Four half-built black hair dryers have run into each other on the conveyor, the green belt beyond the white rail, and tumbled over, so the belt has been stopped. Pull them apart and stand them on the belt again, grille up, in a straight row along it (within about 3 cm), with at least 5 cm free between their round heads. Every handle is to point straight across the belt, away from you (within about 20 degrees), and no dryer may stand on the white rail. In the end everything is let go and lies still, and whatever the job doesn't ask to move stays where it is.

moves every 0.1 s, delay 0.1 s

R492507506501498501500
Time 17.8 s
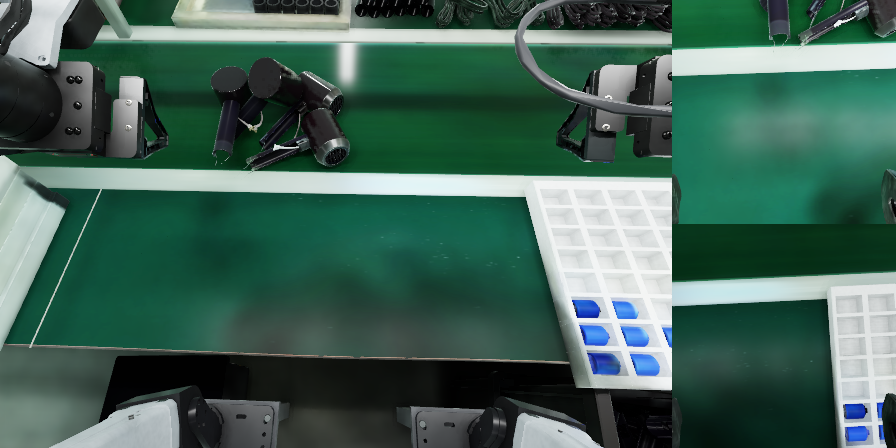C562 R564562305502586550600500496098 L442566309502589546600500496098

R485514511502497502500
R476520516503495503500
R472521516505495504500
R475516512505496504500
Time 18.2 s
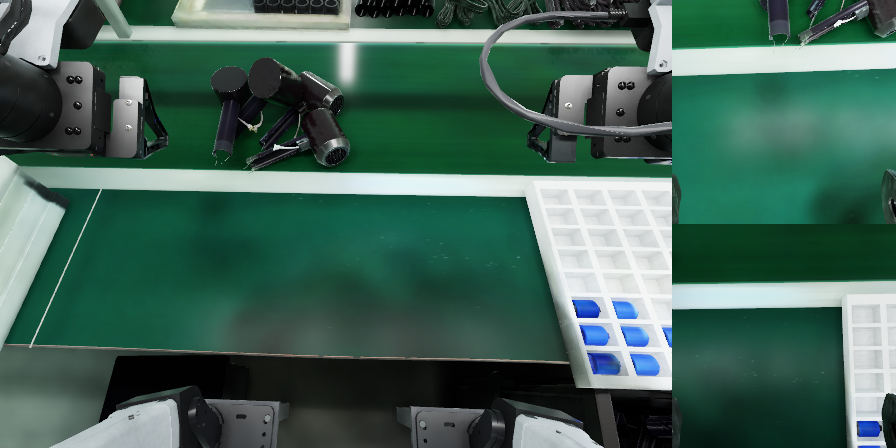C562 R558569311498585552600502501098 L442566309502589546600500496098

R474516511504496505500
R472517514505496505500
R468520516505495505500
R468522515505494506500
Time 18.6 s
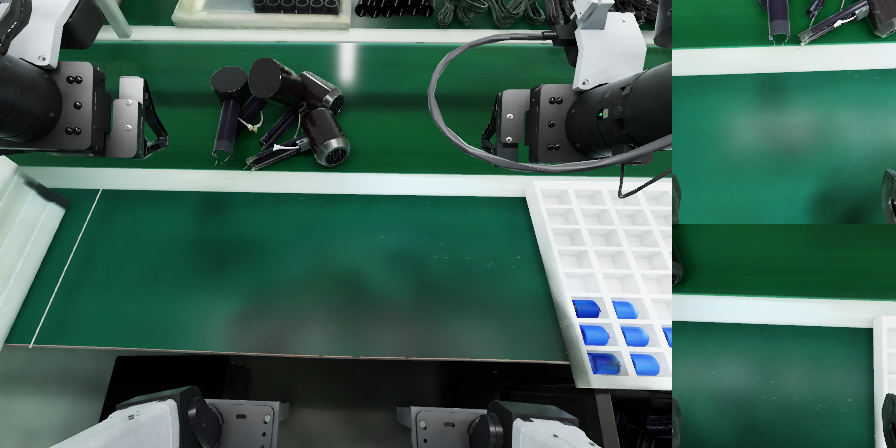C562 R550577317492583555600505507098 L442566309502589546600500496098

R469521515505494506500
R469521515504494506500
R477513509503496505500
R477516510502496505500
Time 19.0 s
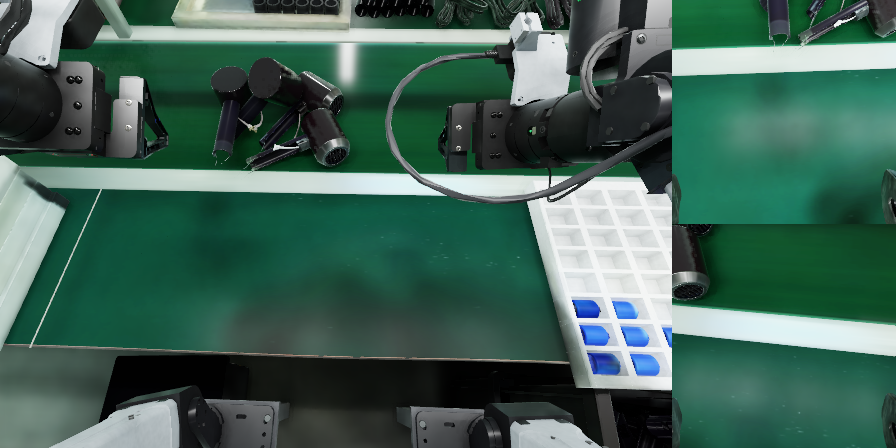C562 R541584323485579559599509513098 L442566309502589546600500496098

R474520515502495505500
R469526518502494505500
R477521510500495504500
R478521509500495504500
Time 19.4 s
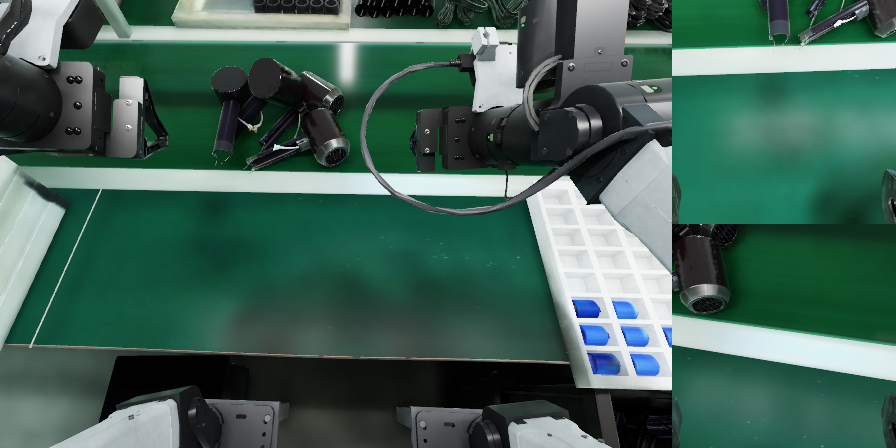C562 R533591328479576561598512519098 L442566309502589546600500496098

R475519514503495505500
R468525517503493505500
R476522509500495504500
R477522509500495504500
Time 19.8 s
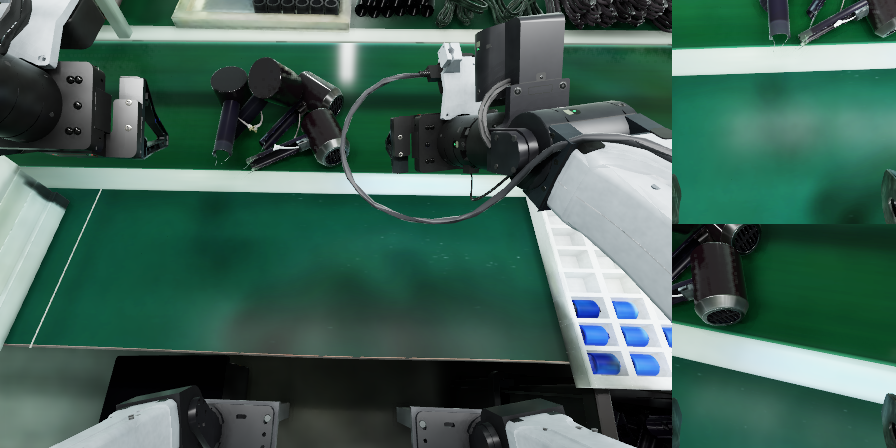C562 R526598334473573563596514524098 L442566309502589546600500496098

R475520514502495504500
R469526517502493505500
R477522508499494503500
R477522508500494504500
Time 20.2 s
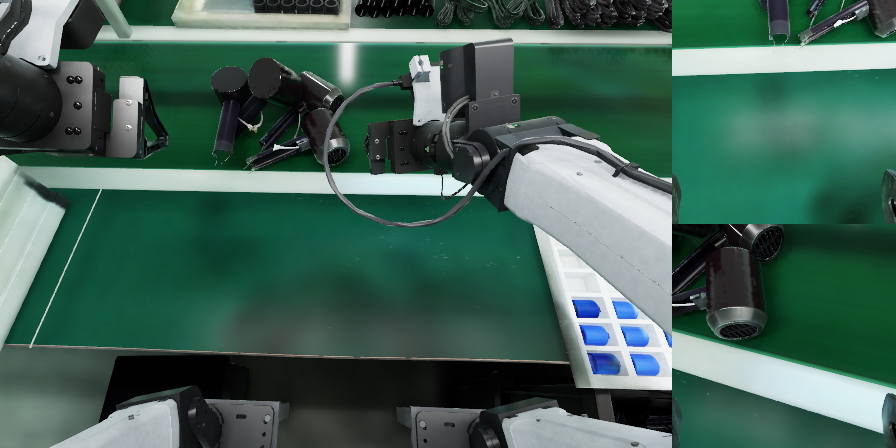C562 R519605339468570564594517530098 L442566309502589546600500496098

R473520513503494505500
R470525514502493505500
R477524507499494503500
R480519506499495503500
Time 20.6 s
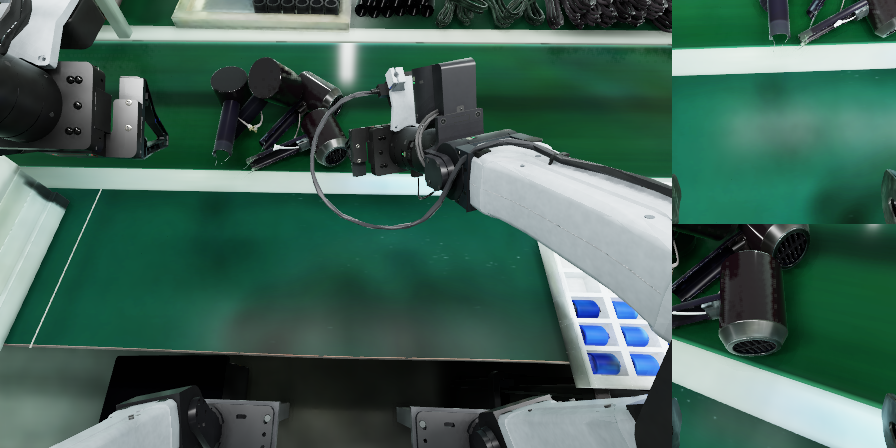C562 R512611344462566564592519535098 L442566309502589546600500496098

R481513507501496503500
R481513507501496503500
R483512506501496503500
R486509505501496502500
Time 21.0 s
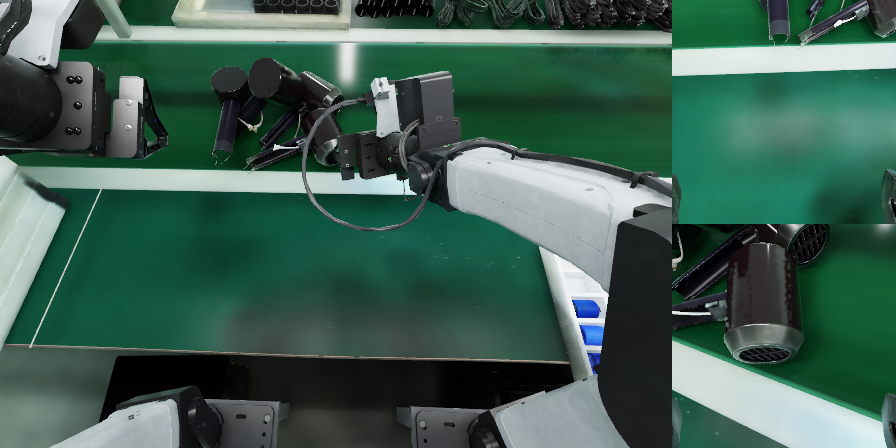C562 R507615347458564565590520538098 L442566309502589546600500496098

R487507503500497502500
R488505503500497502500
R488503505501497502500
R488502506502497502500
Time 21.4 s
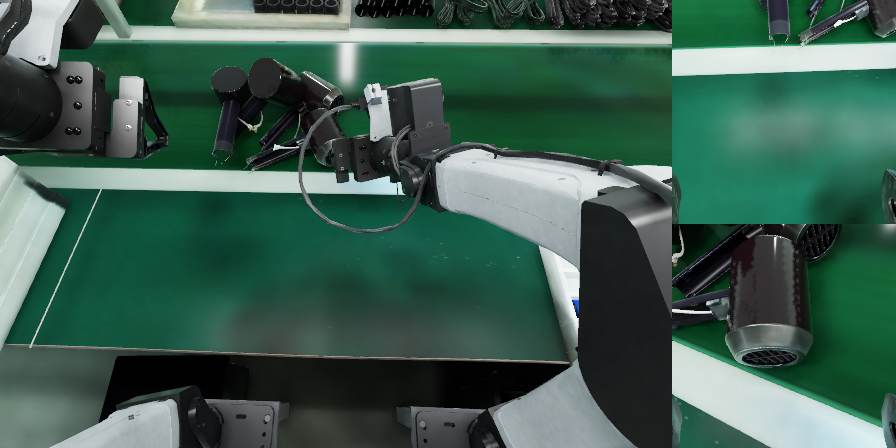C562 R505619348457564564590521539098 L442566309502589546600500496098

R487501506502497502500
R489499505502497502500
R491497504502497502500
R492494504502498502500
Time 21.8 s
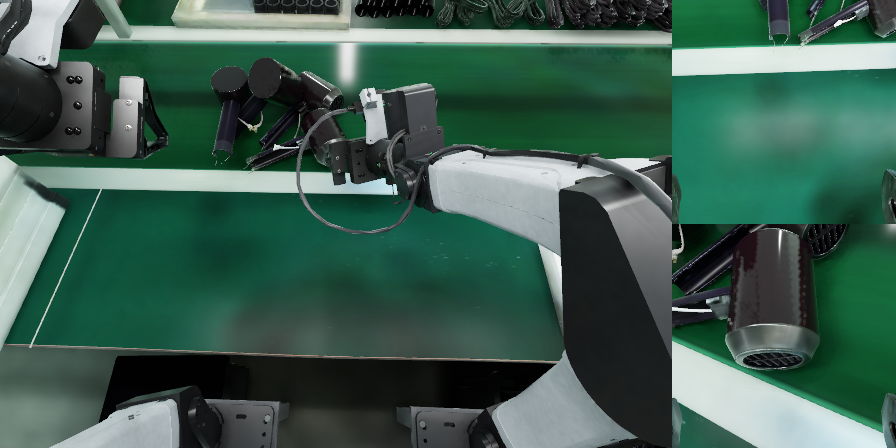C562 R504620348456564563589521540098 L442566309502589546600500496098

R493494503
R493495503
R493495503
R494495503
R496495503
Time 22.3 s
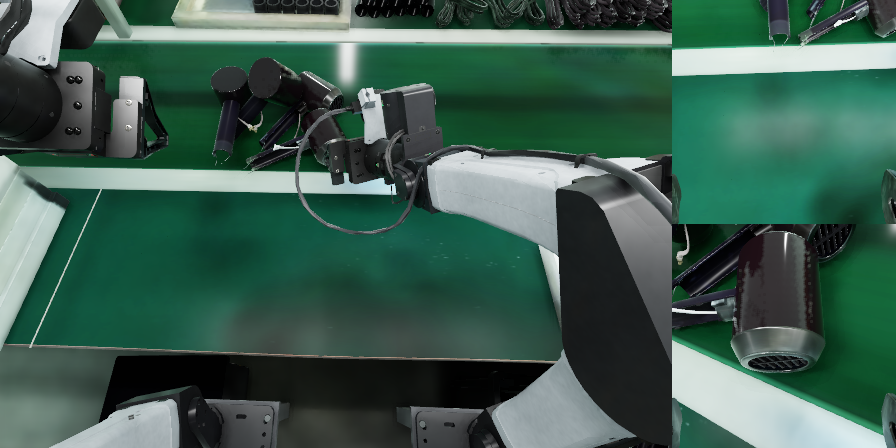C562 R503620348455563563588522542098 L442566309502589546600500496098

R498494504
R498495504
R499497502
hold
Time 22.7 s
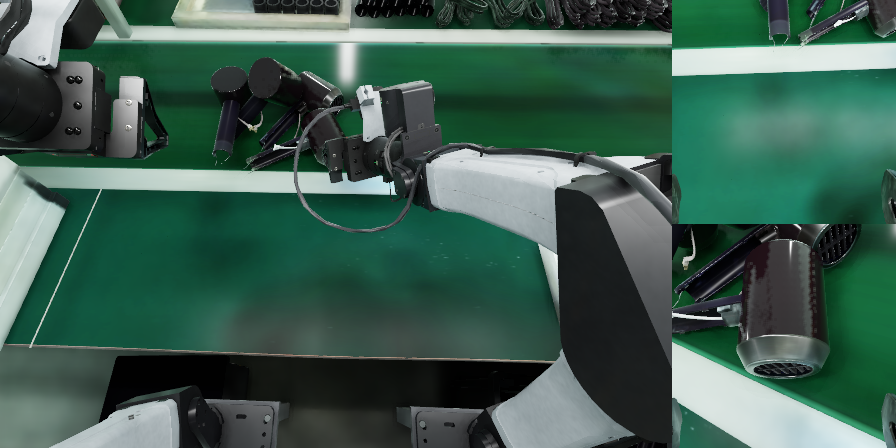C562 R502619349454562564588522542098 L442566309502589546600500496098

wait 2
R496507506
R492515512
R488524517499500501500
R487529518
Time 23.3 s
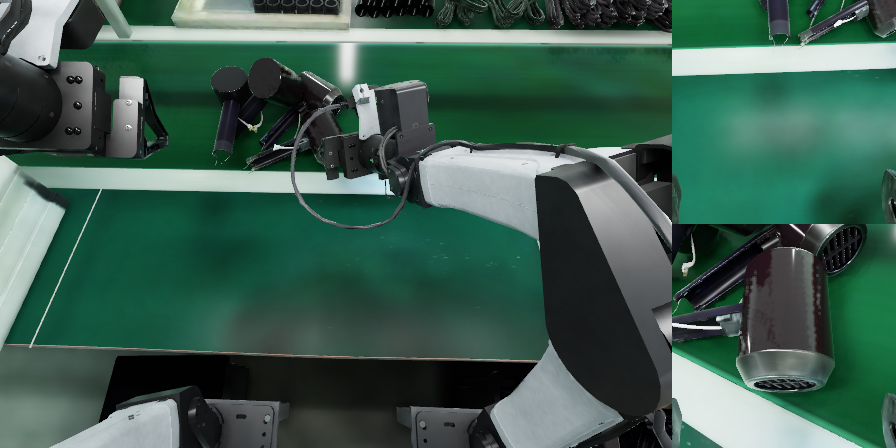C562 R499623353453561564587522543098 L442566309502589546600500496098

R488526518
R489522516
R491516515499501500500
R493513514
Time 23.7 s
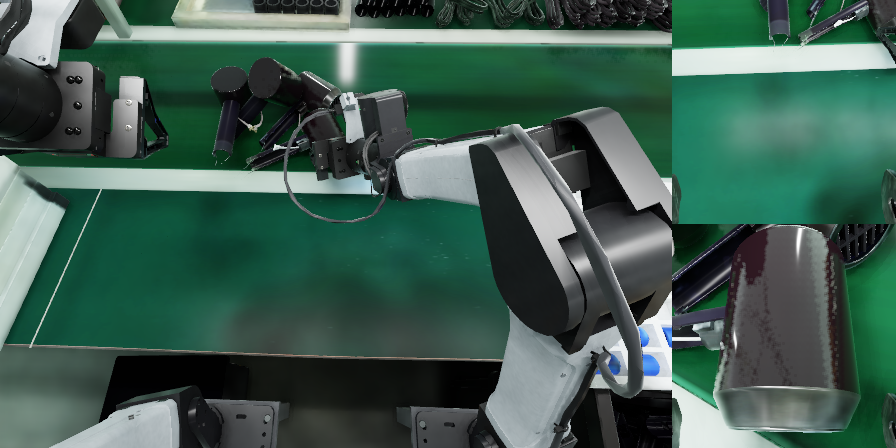C562 R494631359452562562587524543098 L442566309502589546600500496098

R494511512
R495511510
R498507507
R501504504
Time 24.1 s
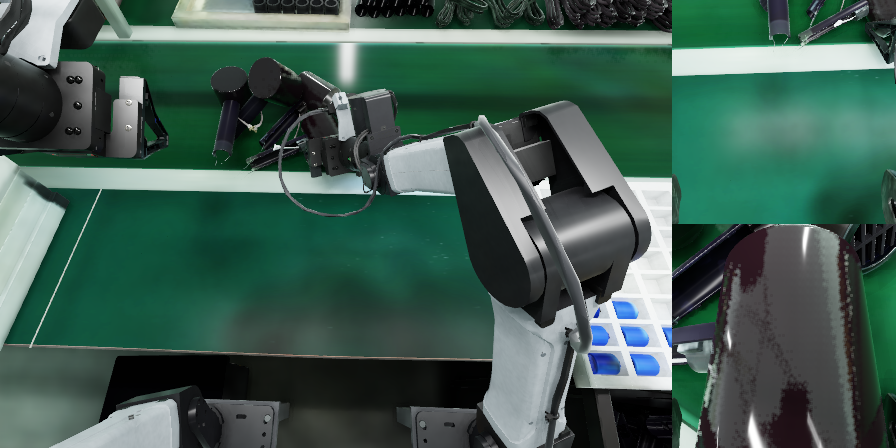C562 R492634362451562562587525544098 L442566309502589546600500496098

R503502502
R503502502
R503502501
R503502501
R503502501
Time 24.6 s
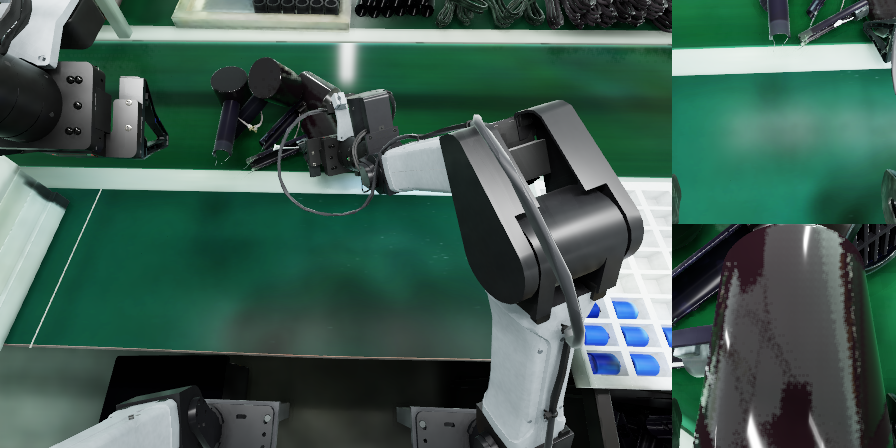C562 R492634362452562562587525543098 L442566309502589546600500496098

R502502501
R502501500500500500479
R501500500500500500479
R501500500500500500484
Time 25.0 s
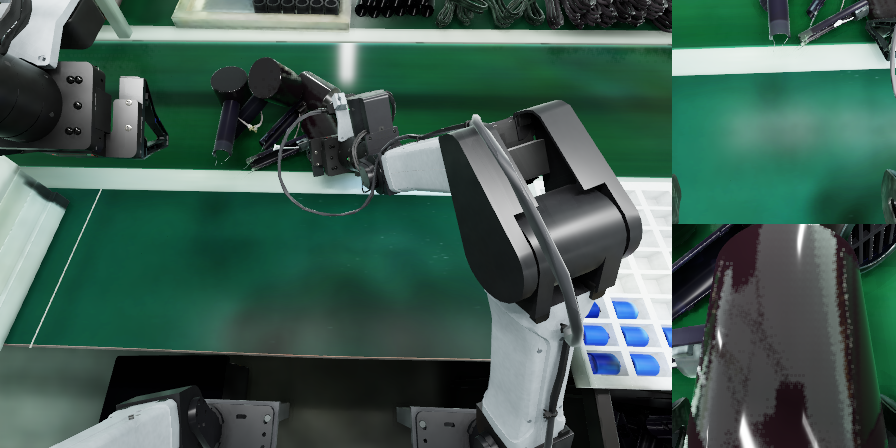C562 R492634362452562563587524543078 L442566309502589546600500496098

R501500500500500500493
R500500500500500500492
R500499500500500500492
R500499500500500500460
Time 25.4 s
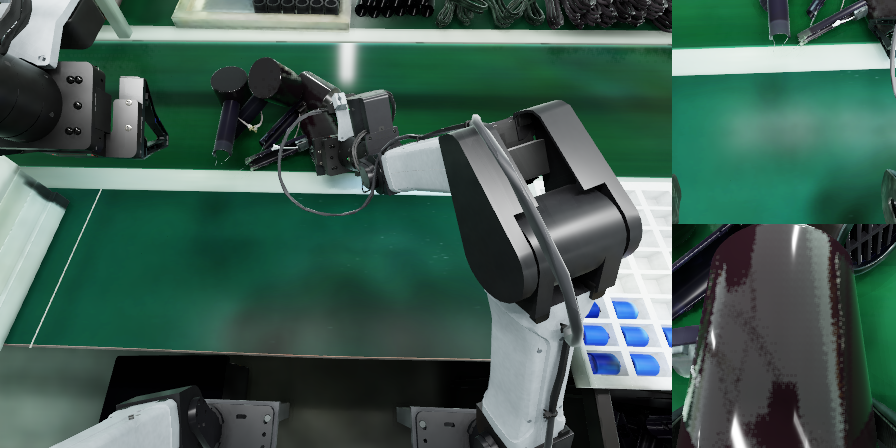C562 R492634362453562563587524542074 L442566309502589546600500496098

R500499500500500500460
R500484502501500501460
R499470503502500501490
R500457501
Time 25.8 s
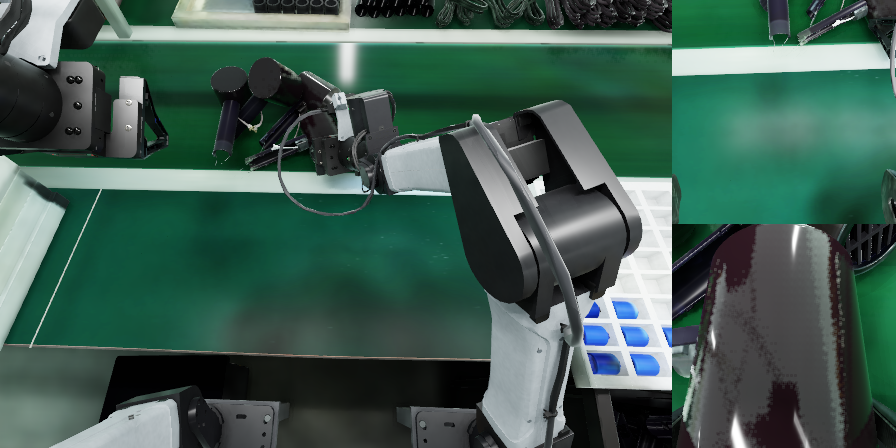C562 R492634362453563562587524542074 L442566309502589546600500496098

R500446499501500501490
R499449501504499502490
R494452504507497504490
R494460505508497504490
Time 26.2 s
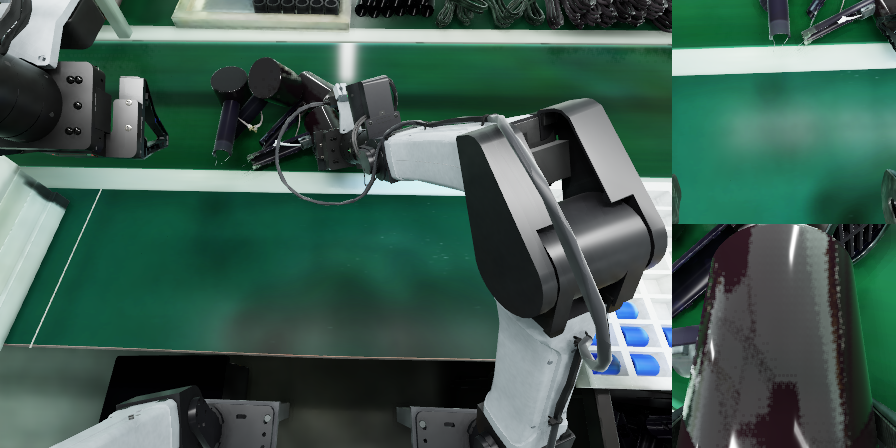C562 R494630361456567560589524538074 L442566309502589546600500496098

R495464505507497503490
R495465505507497503490
R494464505508497504490
R494465506508498504490
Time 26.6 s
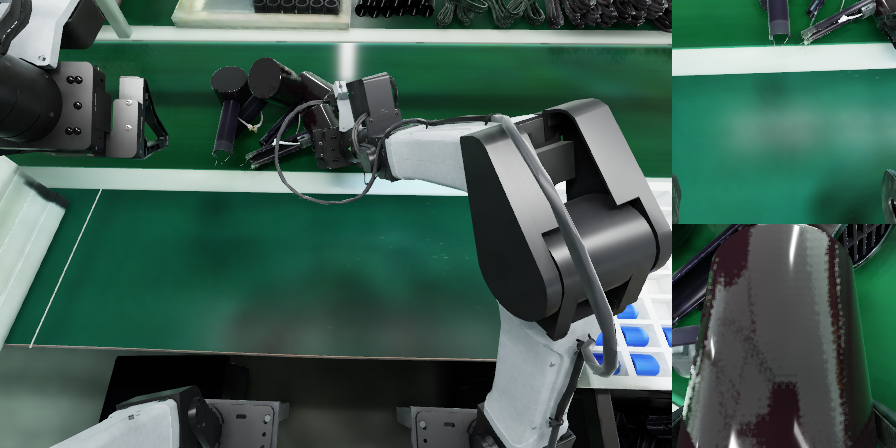C562 R494628361455566560589524540074 L442566309502589546600500496098

R496474505506498503490
R498488503503499501490
hold
R500506499
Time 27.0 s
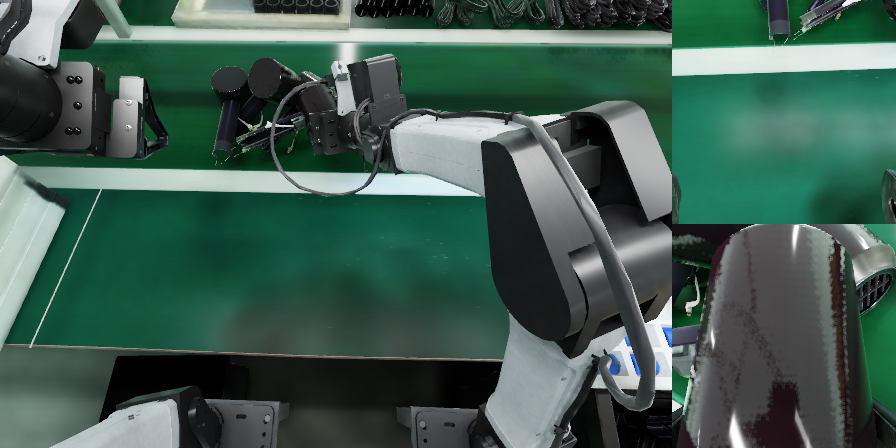C562 R492620362452561563587524543074 L442566309502589546600500496098

R501506499
R501506499
R501506499
R501506499
R501506499
R501506499
R501505499
R501505499
R506505498496503501490
R510505496494506503490
R515504493490510507490
R520502491487514509490
R527500489484517512490
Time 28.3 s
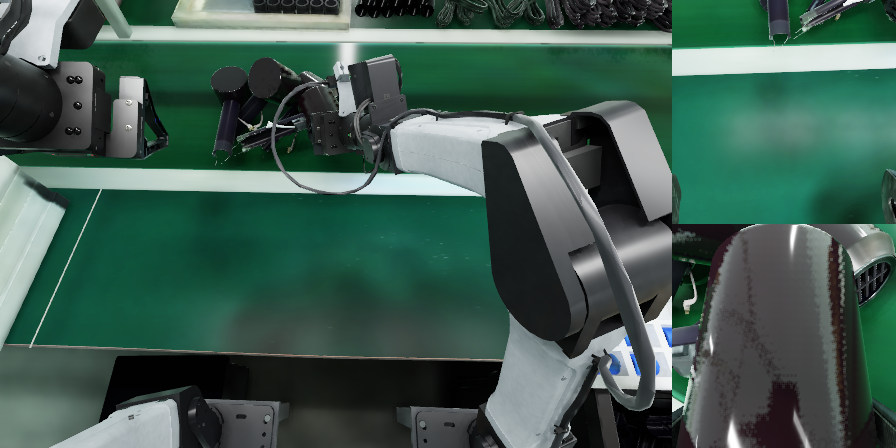C562 R494622361454564561588530536074 L442566309502589546600500496098

R529494489484519513490
R529489489485519515490
R527488488485519515490
R526491486484519516490
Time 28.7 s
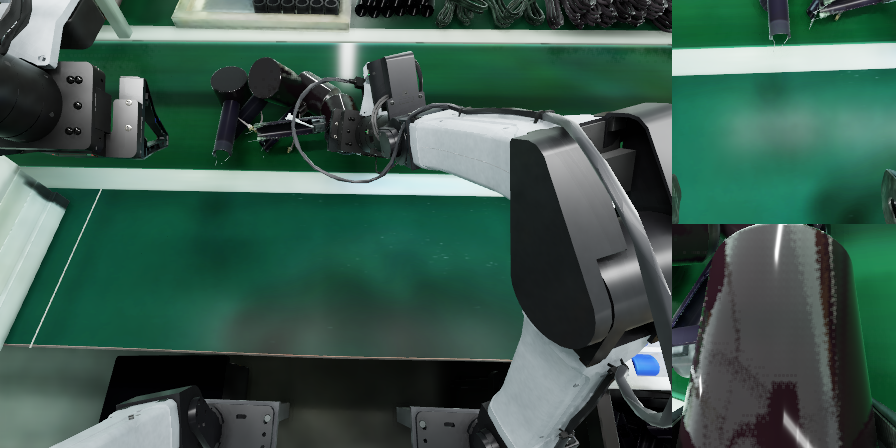C562 R503621359458569559589544513074 L442566309502589546600500496098

R526493486484519516490
R526494486483519516490
R526493486483519515490
R525492488484519515490
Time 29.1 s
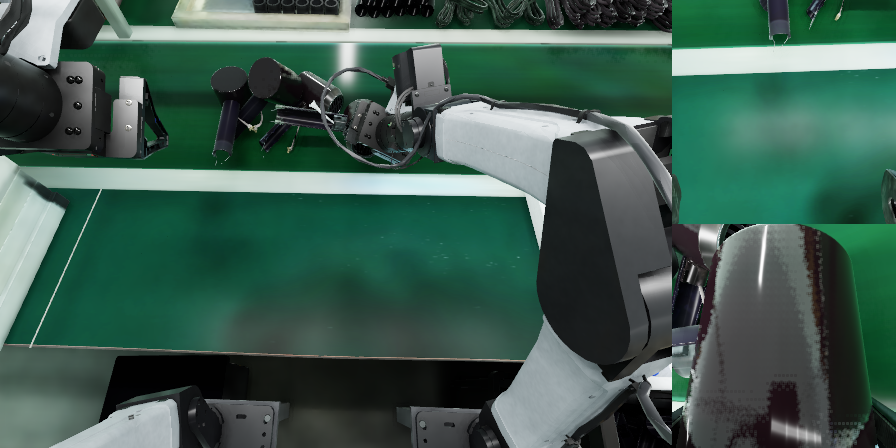C562 R512622355460574554583554487074 L442566309502589546600500496098

R524489491485519516490
R525487493486519516490
R525485496487519516490
R525481501488519516490
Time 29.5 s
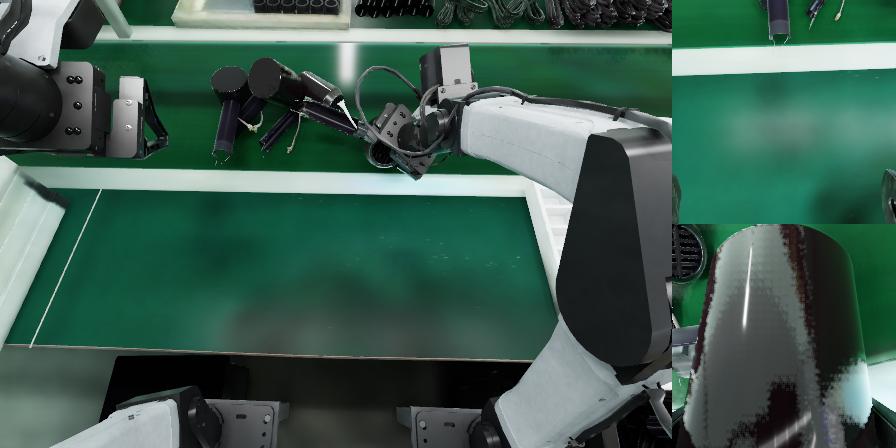C562 R520624351461579546571558460074 L442566309502589546600500496098

R524477504489519516490
R525477507489519515490
R525481507488518515490
R527486510487518515490
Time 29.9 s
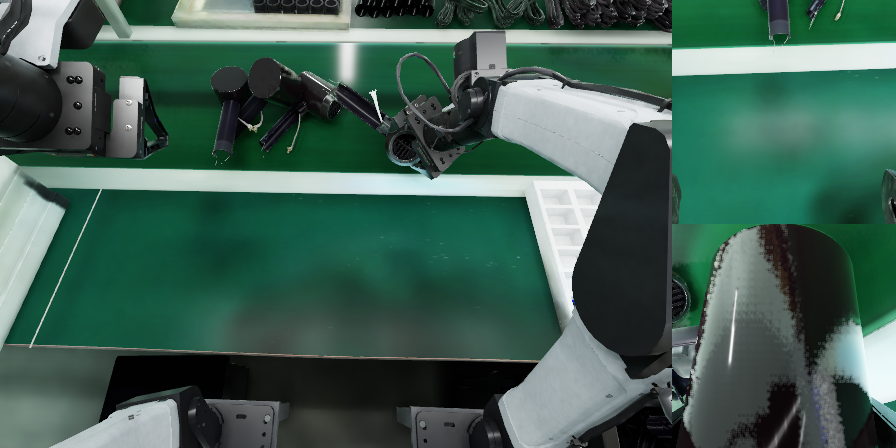C562 R529619352460581543553559439074 L442566309502589546600500496098

R527492511486518516490
R529499514484518516490
R529502514483518516490
R529500517483518516490
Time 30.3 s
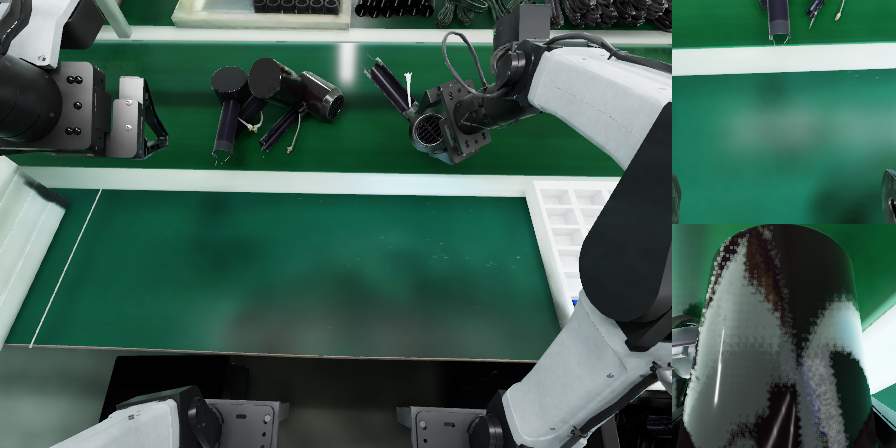C562 R540616356458582539533554422074 L442566309502589546600500496098

R528499518484518516490
R525500518485518516490
R522502516485518516490
R517504512484518516490
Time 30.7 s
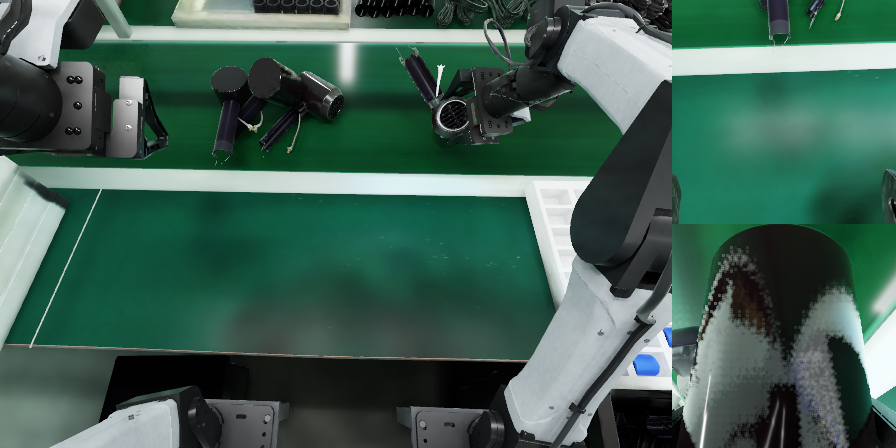C562 R549615361454582534511543411074 L442566309502589546600500496098

R514506510483518516490
R510507507483519516490
R507509505483519516490
R503511502482519517490
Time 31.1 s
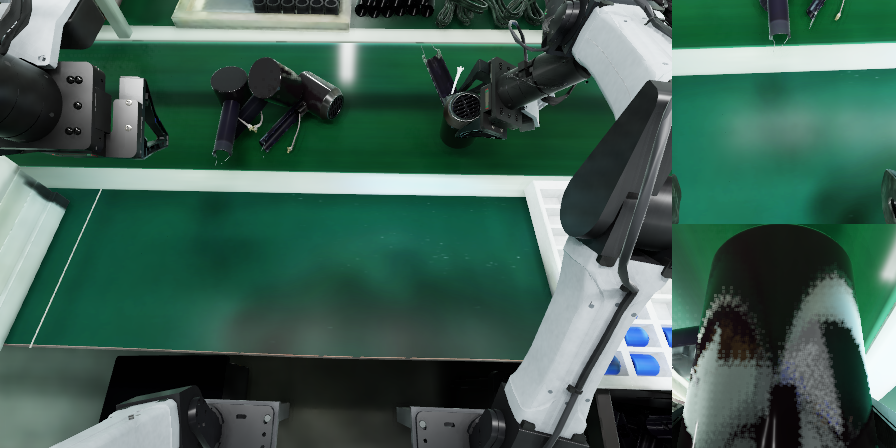C562 R554616364450581530489529405074 L442566309502589546600500496098

R501513500482520517490
R499516499483518516490
R499516498485516514490
R499515498487513512490
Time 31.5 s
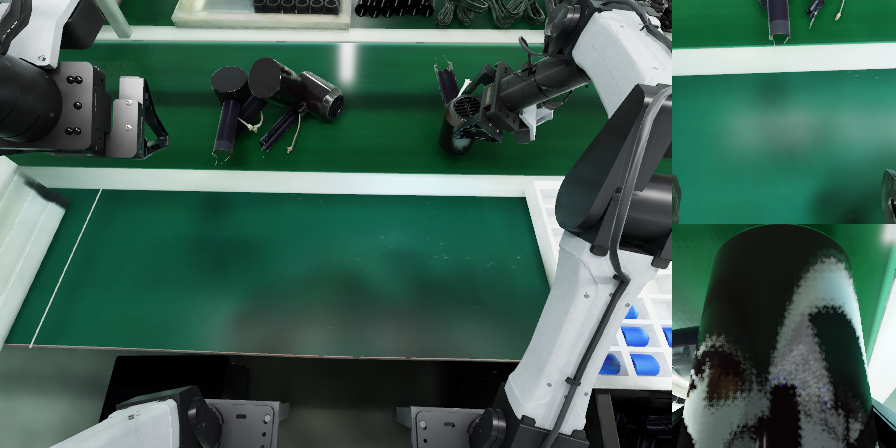C562 R554619365446579528471514405074 L442566309502589546600500496098

R499514498490510510490
R499515498492507508490
R500517498493505507490
R500520496493505507490
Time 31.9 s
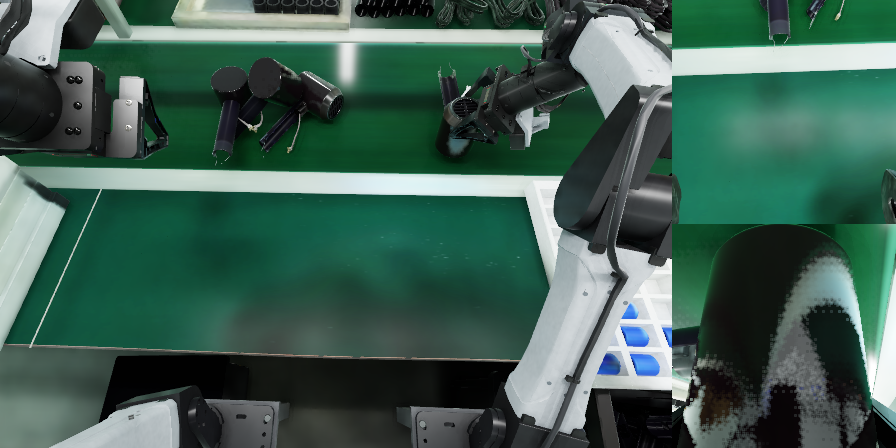C562 R554620365445578528464508407074 L442566309502589546600500496098

R500519495493504507490
R499517493493503506490
R498516492493502506490
R498516491493502506490
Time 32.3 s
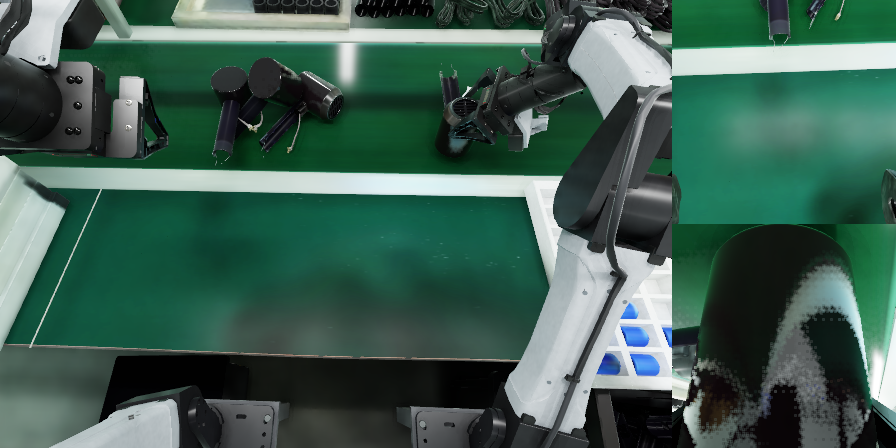C562 R554620366445578530462508408074 L442566309502589546600500496098

R498516491493502506490
R498517491493502505490
R499514493494501504490
R500508496496501503490
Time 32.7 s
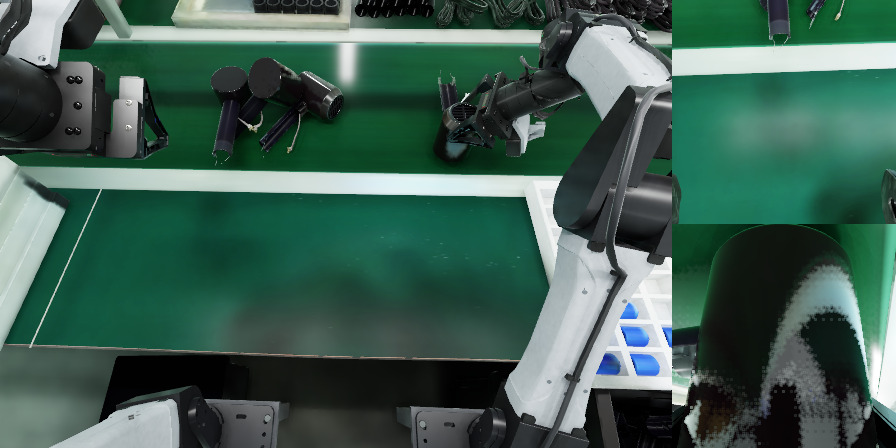C562 R554624365442577527461503408074 L442566309502589546600500496098

R499502498
R499498500
R499498500
R500498500
